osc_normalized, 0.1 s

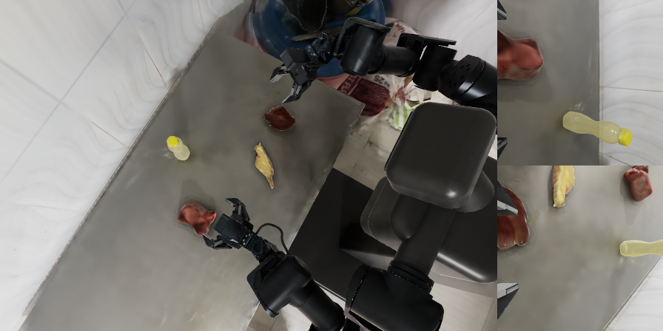R 414 -174 136, 35 54 -76, 85 -52 2, 70. L 393 252 122, 82 -4 -57, -4 -100 1, 107. Camera 282 245 1055, 10 -18 -98, -86 -50 0

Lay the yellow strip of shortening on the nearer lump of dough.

[-0.031, 0.089, -0.022, -0.030, 0.023, 0.105, -0.29, 0.013, 0.004, -0.024, -0.011, 0.055, 0.005, -1.00]
